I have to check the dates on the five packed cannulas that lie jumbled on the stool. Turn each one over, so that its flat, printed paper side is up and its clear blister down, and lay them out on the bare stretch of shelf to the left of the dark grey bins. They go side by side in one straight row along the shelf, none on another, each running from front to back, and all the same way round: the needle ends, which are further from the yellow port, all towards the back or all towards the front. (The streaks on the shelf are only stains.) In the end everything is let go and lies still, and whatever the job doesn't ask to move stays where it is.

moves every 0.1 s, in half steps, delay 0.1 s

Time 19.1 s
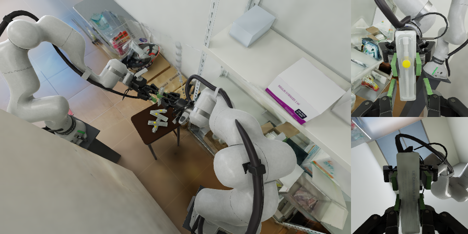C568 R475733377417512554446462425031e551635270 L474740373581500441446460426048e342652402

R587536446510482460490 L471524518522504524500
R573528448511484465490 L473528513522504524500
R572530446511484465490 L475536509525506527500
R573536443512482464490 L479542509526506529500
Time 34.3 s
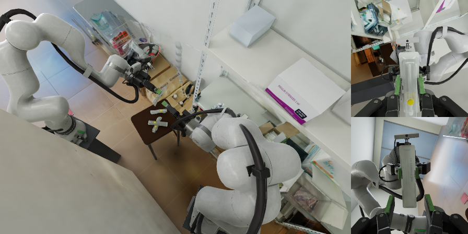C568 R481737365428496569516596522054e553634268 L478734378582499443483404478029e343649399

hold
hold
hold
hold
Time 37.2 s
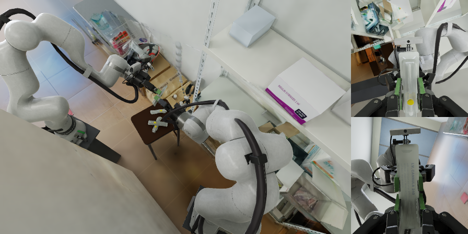C568 R470737374426498567517596522031e553638275 L478734378582500443484404477029e344648398

R503496493 L498498501500500500519
R501496494 L498500501500500500511
R511498491 L493502504
R521500484 L490502507
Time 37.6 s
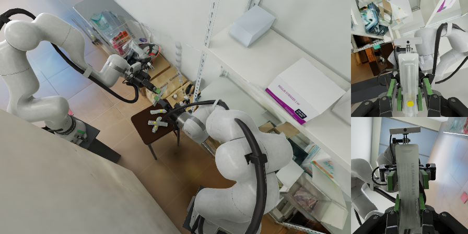C568 R470737374426498567517596522031e553638275 L478734378582500443484404477048e344648398

R546510475488496496490 L479510511508502505500
R570520464476494492490 L470518517515506509500
R563514472477496494490 L472520511515506509500
R573516472475496490490 L474532505521510515500
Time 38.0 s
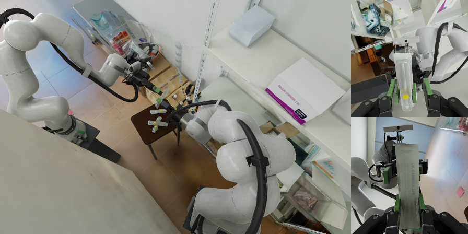C568 R474740371424504565519597517031e553637273 L477734380582502443485404475048e344647397

R574522471472494490490 L477544498526512519500
R576526470469492489490 L480552494530512521500
R584530475469494489490 L485560491534512523500
R587534477468494487490 L491564487537514524500
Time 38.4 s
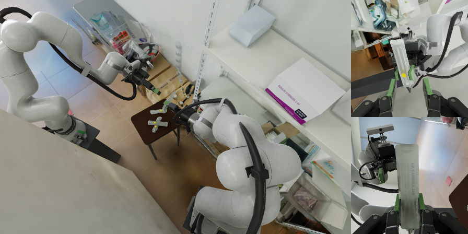C568 R485744368422517560525597505031e552634267 L475737380579512440489406467048e344645394

R581534478468494487490 L494562487536514522500
R582536480468496487490 L497560488536514522500
R582536483467496486490 L498560489537514521500
R574532486470496486490 L497556492535514520500
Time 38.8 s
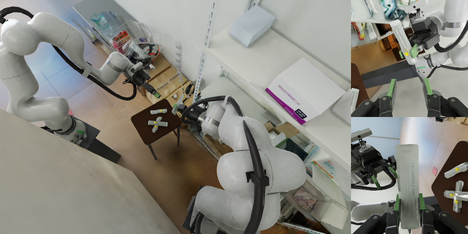C568 R498751365422533554534594491031e553632264 L475744377574527438494411454048e349642389

R576532492470496483490 L499556491536514519500
R578534495469498482490 L499558491536514519500
R572534497470498483490 L497556492535512520500
R574536497472500482490 L497556492535512520500
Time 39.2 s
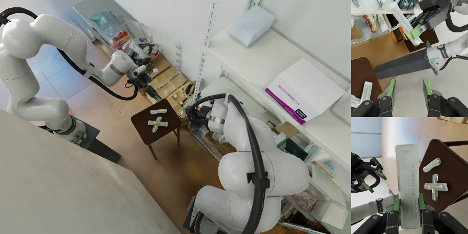C568 R510757364426549546545587479031e554632263 L475750375567542439497419442048e353641386

R577538498472500482490 L497554492536512519500
R573540498474502481490 L498552494535512518500
R574542500474502481490 L497552492535514518500
R574546500473502480490 L497554492536514519500
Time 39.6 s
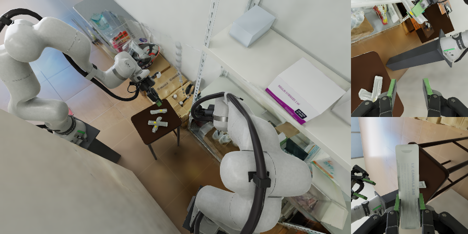C568 R523762363433564538555577469031e555632263 L476756372560555442500428430048e357640382

R568548502474502481490 L497552495534512519500
R569552503475506480490 L498550494535512518500
R570556502476506477490 L497550492535514518500
R565556501477506479490 L496548493532512517500
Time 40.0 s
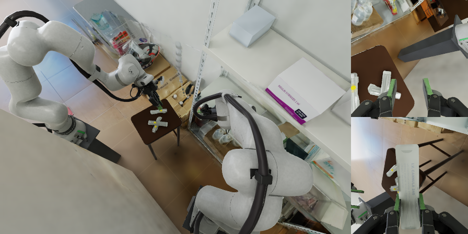C568 R536766363444576532565565460031e557633264 L476762369552568448500439421048e362639379

R565558501477508479490 L496550493534512519500
R569560503478510476490 L496550493535512518500
R563558502479510478490 L496548493532512517500
R566560503478510476490 L496548493534512519500
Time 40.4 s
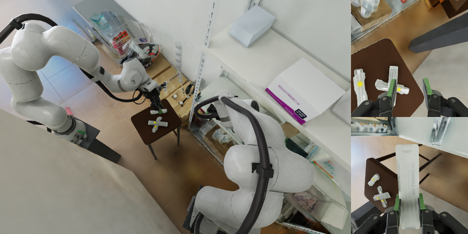C568 R549772364457586527572551452031e558634267 L476768366542579455500451413048e367639375

R569562503479512475490 L496550493534512519500
R568562502480512477490 L496548493532512517500
R569564500480514477490 L495548492532512517500
R572566501482516476490 L493550490532514520500
